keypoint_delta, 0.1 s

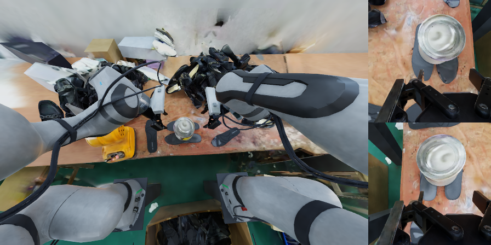R 118 507 286, -47 88 -2, -5 -1 100, 88. L -88 507 276, 47 88 2, 5 0 -100, 84. Camera 701, 2 88 47, 100 -2 0

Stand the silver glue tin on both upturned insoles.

done
